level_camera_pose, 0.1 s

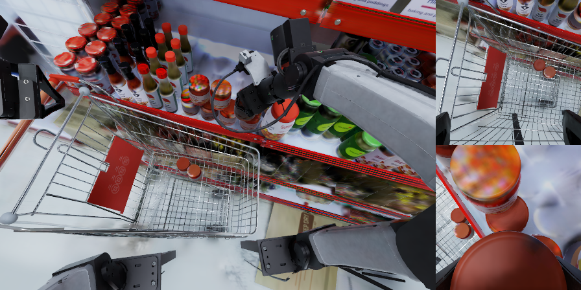R 102 407 348, -34 83 44, 77 -2 64, 63. L -282 242 189, -4 87 49, 100 1 7, 87. Camera 562, 5 89 45, 100 -5 0
R526602337466583544577498564063 L430561297496587549600501507087

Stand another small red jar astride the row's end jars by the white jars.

R526597342463580548577497564040
